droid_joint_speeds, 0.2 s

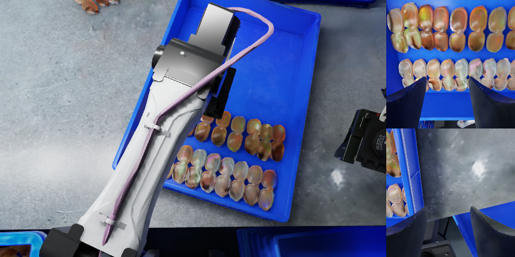R joints -36 93 89 -64 -7 -17, 286 -339 188, 38 -11 -92, -30 -95 -1, 55. L joints -23 113 114 -68 -2 -5, 395 -18 190, 38 -13 -92, -30 -95 0, 56. Camera 163 17 706, 33 -4 -94, -1 -100 4

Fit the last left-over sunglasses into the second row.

done
